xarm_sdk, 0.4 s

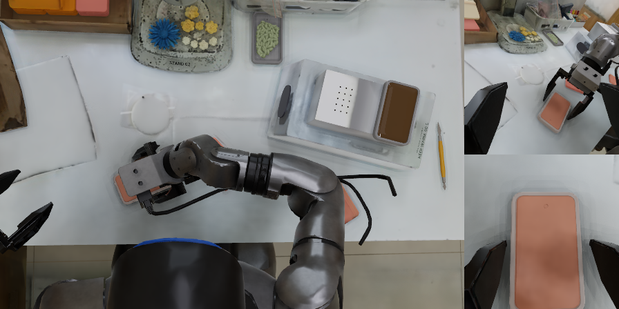R 157 85 20, -23 58 -78, 93 38 1, 68. L 138 228 187, 68 -69 -25, -58 -71 40, 76. Camera 150 -4 888, 6 -8 -99, 0 -100 8
right.set_servo_cartesian([157.0, 84.8, 19.7, 179.4, -38.7, 112.5])
right.set_gripper_position(705)
left.set_servo_cartesian([137.8, 228.1, 186.7, 121.7, -62.1, 15.9])
left.set_gripper_position(785)

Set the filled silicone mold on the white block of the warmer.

right.set_servo_cartesian([155.0, 83.4, 17.3, 179.5, -37.7, 112.7])
right.set_gripper_position(713)
left.set_servo_cartesian([137.9, 227.8, 186.8, 121.5, -62.2, 16.0])
left.set_gripper_position(787)
